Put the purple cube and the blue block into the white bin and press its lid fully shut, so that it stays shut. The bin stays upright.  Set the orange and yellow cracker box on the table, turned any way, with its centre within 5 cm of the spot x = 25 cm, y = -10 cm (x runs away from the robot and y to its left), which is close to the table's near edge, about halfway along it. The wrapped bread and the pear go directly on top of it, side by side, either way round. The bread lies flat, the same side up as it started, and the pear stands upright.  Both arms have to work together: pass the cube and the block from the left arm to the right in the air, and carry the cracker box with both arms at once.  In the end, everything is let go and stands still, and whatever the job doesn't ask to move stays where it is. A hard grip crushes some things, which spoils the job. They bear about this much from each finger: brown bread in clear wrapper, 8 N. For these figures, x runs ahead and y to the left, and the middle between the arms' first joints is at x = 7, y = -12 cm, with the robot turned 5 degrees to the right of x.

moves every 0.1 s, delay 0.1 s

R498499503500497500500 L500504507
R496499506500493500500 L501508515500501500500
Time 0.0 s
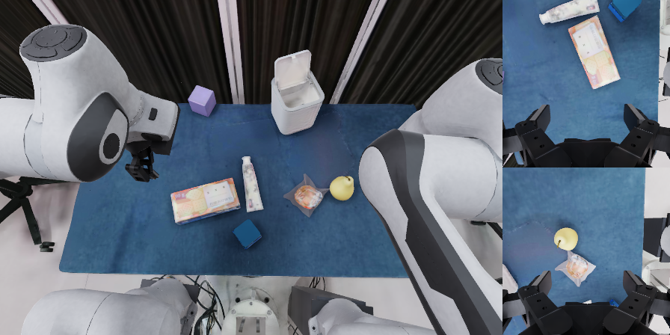C569 R564640297499600499491499400085e554555180 L445637312501600501488502401085e430555193

R493498511500487500500 L502515528500503500500
R490497516500483500500 L502522539499504500500
R489498518499482500500 L502525541498504500500
R489500520499481500500 L502528546497505501500
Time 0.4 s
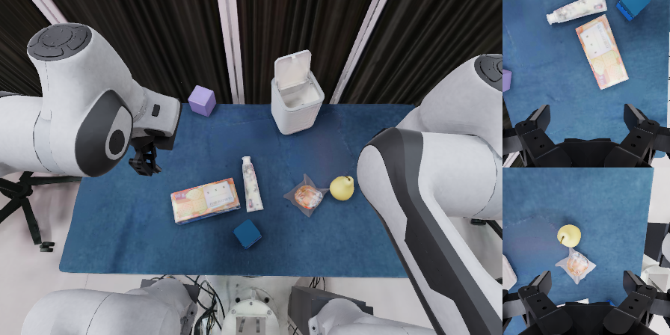C569 R563638299499600501502501400085e555555180 L445639317501600504486504401085e430554198

R489501522498481500500 L502529549496505501500
R490501522498481500500 L501528549497505501500
R491501522498480500500 L501528550497505501500
R491500523498480499500 L500528551497505501500
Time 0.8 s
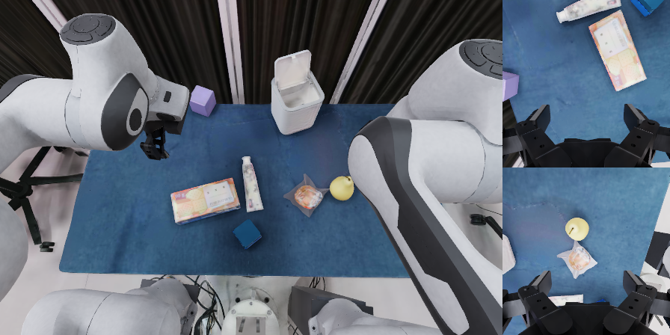C569 R559637304499600501520501402085e556553184 L447646329501600503483503401085e432549213

R492500522498480499500 L500527549498505501500
R492500522499480499500 L500527550498506501500
R493500522499480499500 L500528550498506501500
R494501522499480499500 L500528549498506501500
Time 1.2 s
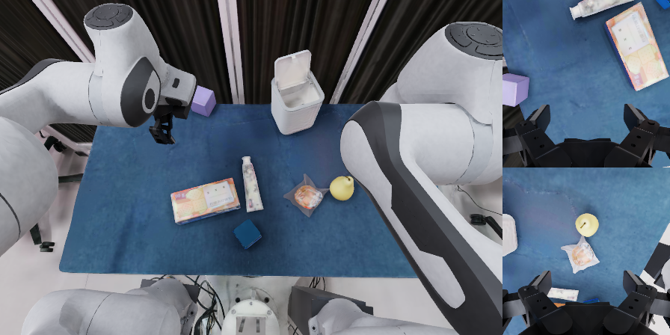C569 R555636309498600501538502408085e558551190 L447653342501600502480502402085e433547229

R494500522499480498500 L500528550499506501500
R493500522498480498500 L500529551499506501500
R493501522498480498500 L501529549499505501500
R493501522498480498500 L501529550499505502500
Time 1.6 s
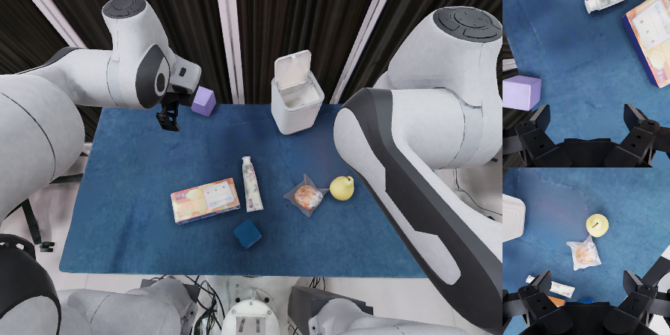C569 R553635314498600501555502416085e559550195 L448659354502600501475502403085e435549244

R493501523499480498500 L501529551499505502500
R494500522499480498500 L501529550499506502500
R493500522499480498500 L500529551499506502500
R493500523499479498500 L500530551499506502500
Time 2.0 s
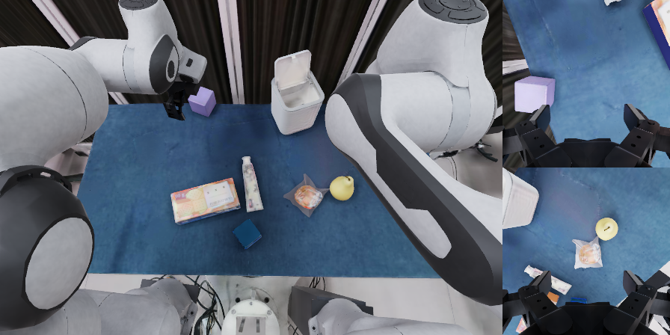C569 R550634319498600501570502428085e560548200 L449666366501600501472501404085e436552258

R493500522499480498500 L499529549499506502500
R493500523499479498500 L499530549500506502500
R493500523499479498500 L499530550500506502500
R494501521499482498500 L498527543500505502500
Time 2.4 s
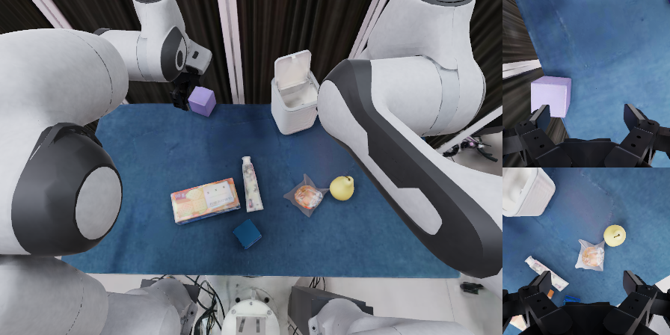C569 R546633324498600501582502443085e560548205 L450673379501600500468501405085e438559271

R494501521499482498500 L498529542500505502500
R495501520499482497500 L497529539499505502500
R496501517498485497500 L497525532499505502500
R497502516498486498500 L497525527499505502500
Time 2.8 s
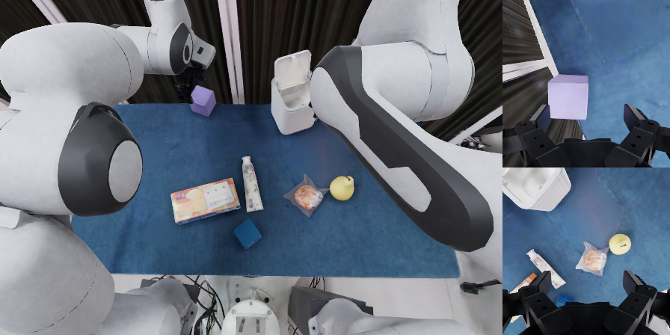C569 R544632328498600501591502458085e560547210 L451679389501600501465501406085e439566281

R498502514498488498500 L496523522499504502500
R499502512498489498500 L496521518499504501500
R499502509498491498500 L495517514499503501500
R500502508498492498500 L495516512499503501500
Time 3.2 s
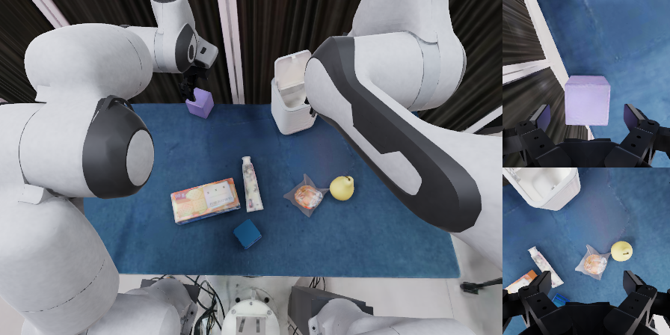C569 R542632332498600502595502468085e559547213 L452685394501600500463501407085e439571287

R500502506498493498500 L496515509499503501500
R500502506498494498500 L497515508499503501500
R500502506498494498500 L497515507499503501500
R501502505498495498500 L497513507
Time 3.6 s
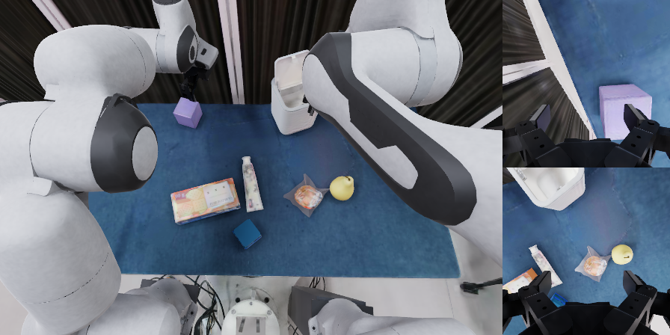C569 R542631333498600502596502473085e559547215 L451688396501600500462500408085e440573289

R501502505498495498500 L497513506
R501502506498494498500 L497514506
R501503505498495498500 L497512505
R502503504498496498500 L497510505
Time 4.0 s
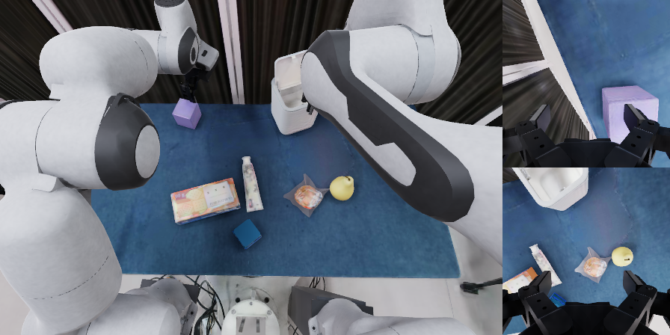C569 R541631334498600502597502476085e559547215 L451690396501600499461499408085e440574290

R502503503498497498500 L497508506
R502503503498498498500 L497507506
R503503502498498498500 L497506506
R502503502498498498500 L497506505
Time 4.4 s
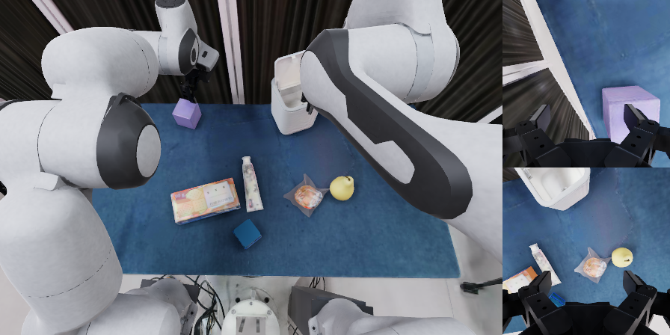C569 R541631334499600502597502478085e559547216 L451691396501600499461499408085e440575291

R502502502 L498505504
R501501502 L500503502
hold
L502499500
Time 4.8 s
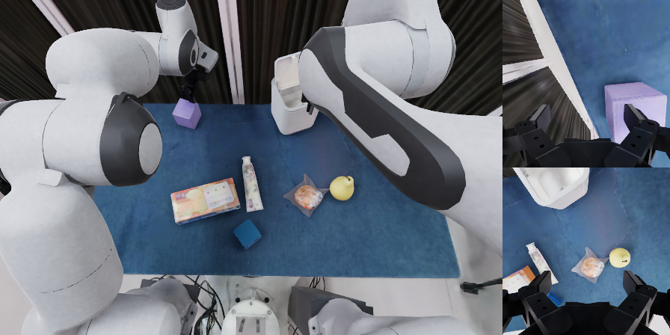C569 R541632335500600500598500479085e559547218 L450692398500600499460499408085e439576292

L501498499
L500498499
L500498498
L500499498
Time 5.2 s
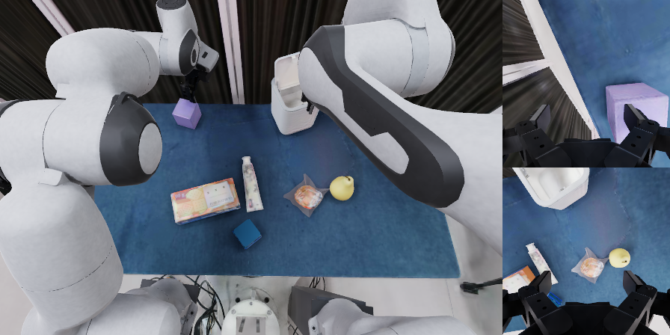C569 R542632335500600500598500479085e559547218 L451692398500600499460499409085e439576292

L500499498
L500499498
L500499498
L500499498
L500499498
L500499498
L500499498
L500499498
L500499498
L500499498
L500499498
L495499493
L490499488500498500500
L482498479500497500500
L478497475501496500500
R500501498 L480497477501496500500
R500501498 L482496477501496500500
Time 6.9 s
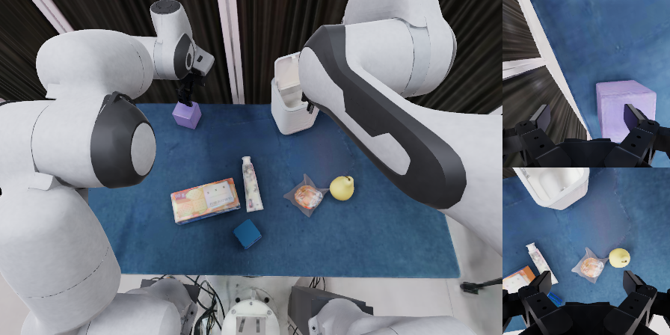C569 R542632335500600500598500479085e559547218 L446693394500600499462499408085e438574290

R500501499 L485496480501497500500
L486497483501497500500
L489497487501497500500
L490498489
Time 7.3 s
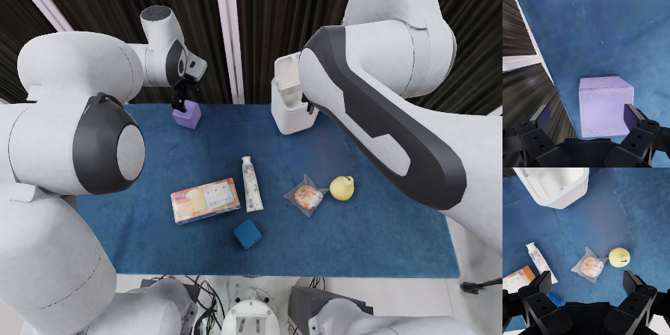C569 R542632335500600500598500479085e559547218 L442692388500600498464499407085e436570286

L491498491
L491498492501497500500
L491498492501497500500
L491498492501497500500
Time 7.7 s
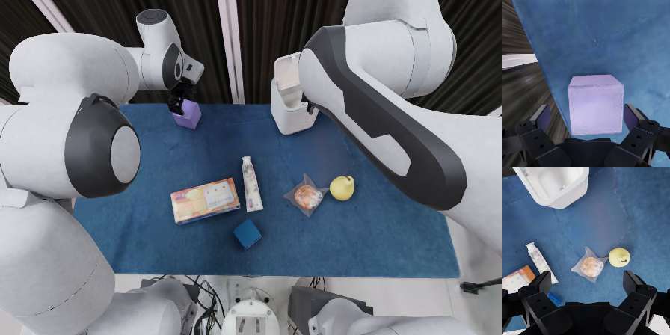C569 R542632335500600500598500479085e559547218 L440692386500600498465498406085e435569285

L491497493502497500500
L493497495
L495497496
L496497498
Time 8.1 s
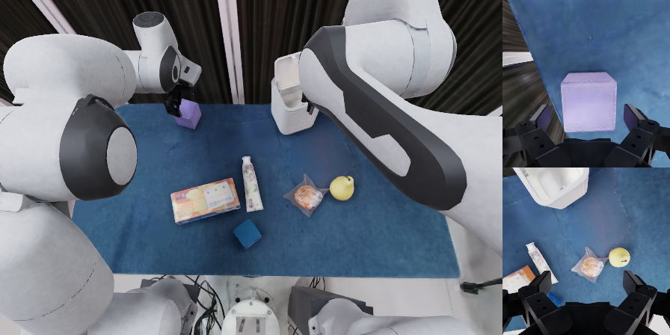C569 R542632335500600500598500479085e559547218 L439693384500600499466499406085e435568284

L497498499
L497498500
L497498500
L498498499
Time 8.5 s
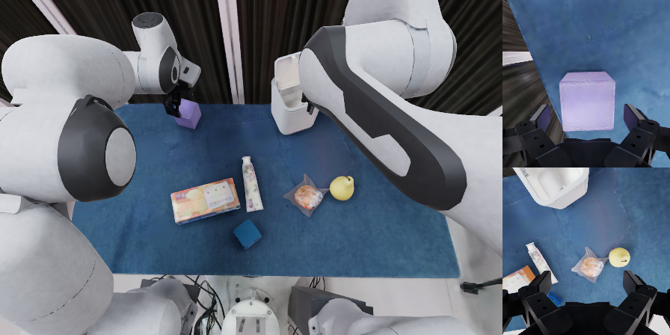C569 R542632335500600500598500479085e559547218 L438692384500600499466499406085e435567283

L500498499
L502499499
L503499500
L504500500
